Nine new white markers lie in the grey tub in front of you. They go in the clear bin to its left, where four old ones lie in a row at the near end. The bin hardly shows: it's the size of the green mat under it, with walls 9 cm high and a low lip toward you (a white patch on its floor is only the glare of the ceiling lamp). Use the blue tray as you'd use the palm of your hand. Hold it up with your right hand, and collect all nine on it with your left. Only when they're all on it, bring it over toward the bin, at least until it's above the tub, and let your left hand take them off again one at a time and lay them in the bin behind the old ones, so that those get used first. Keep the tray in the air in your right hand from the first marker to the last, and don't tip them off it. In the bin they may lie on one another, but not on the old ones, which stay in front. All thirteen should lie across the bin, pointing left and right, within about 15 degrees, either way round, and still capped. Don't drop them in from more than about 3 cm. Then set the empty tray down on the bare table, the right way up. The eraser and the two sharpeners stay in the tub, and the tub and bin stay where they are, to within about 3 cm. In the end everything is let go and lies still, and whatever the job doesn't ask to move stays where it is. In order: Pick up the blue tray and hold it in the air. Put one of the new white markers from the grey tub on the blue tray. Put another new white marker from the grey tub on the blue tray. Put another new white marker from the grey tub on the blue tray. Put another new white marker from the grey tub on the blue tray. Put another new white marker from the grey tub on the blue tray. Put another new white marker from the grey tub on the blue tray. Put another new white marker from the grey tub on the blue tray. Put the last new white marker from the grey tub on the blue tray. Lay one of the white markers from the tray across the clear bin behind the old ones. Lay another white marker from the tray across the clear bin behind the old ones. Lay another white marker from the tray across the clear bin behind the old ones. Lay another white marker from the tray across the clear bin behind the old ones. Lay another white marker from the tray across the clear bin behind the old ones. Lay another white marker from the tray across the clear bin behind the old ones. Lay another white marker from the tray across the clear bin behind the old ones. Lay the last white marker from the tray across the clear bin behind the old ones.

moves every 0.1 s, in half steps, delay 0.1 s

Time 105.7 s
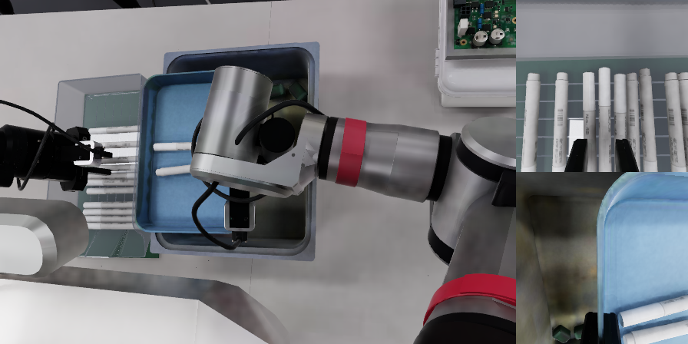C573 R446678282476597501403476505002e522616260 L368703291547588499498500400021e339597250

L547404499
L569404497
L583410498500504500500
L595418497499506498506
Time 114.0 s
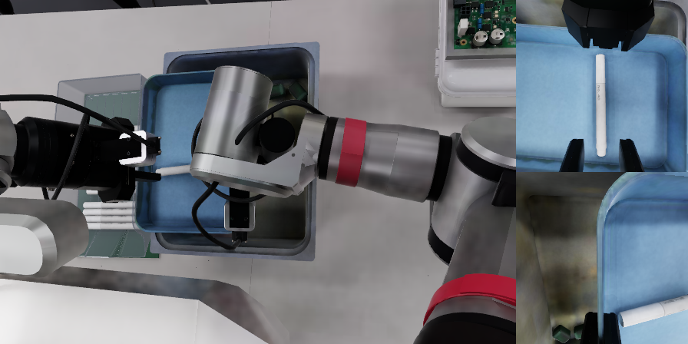C573 R446678282476597501403476505002e522616260 L415665282547588502506500400028e335579257

L530560499
L518560497
L505550496
L501538497
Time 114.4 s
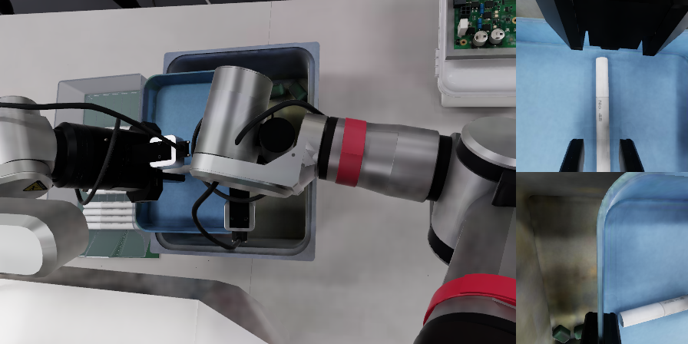C573 R446678282476597501403476505002e522616260 L420676282547588502506500400028e339589258

L499520498501500502480
L503508497501500502480
L503502497500500500490
hold
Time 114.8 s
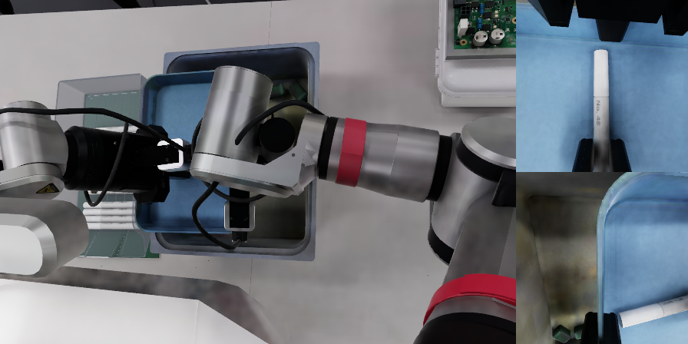C573 R446678282476597501403476505002e522616260 L420680282547588503506500400012e340591258

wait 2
L496466500500500500505
L491432504
L460412524
L433406537
